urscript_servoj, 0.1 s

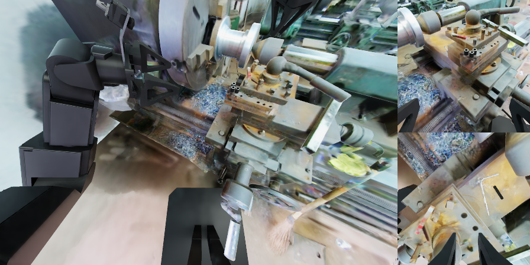R joints -118 35 113 -92 -110 -27 77, 616 -183 1240, 17 -2 -99, 42 -90 9, 23. L joints 30 -32 -12 118 79 -27 -71, 481 101 1198, 29 -89 -35, -95 -31 -1, 100. Torso joints 16. Base. Camera 220 26 1376, 50 2 -87, 1 -100 -1
servoj([-2.0607, 0.6046, 1.9655, -1.6095, -1.9170, -0.4779, 1.3523]) # right
rq_move(196) # right
servoj([0.5238, -0.5653, -0.2097, 2.0594, 1.3704, -0.4661, -1.2333]) # left
rq_move(1) # left
set_torso([0.016])
set_base([0.000, 0.000, 0.0000])

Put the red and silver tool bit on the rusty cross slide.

servoj([-2.0715, 0.5544, 1.9594, -1.6461, -2.0140, -0.7047, 1.3192]) # right
rq_move(193) # right
set_base([0.000, 0.000, 0.0004])
